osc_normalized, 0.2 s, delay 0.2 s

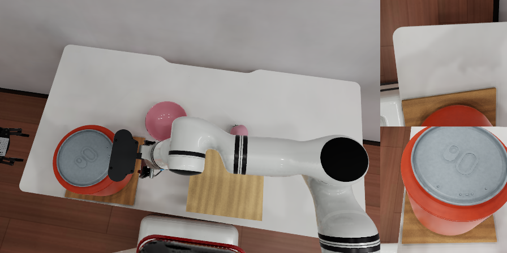R 269 152 126, 7 38 -92, 100 3 9, 61. L 260 496 126, 14 -30 -95, 99 -3 16, 61. Camera 167 13 829, 28 3 -96, 12 -99 0

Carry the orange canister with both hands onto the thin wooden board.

done
